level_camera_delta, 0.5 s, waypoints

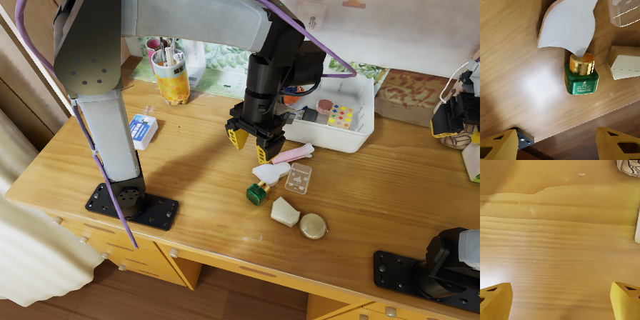R 442 409 356, 3 98 21, 99 0 -17, 65. L 31 441 335, -8 97 -25, 74 -11 -67, 51. Camera 560, 1 82 58, 100 -1 0

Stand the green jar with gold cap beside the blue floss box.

R500501500500500500501 L518494478496498503499
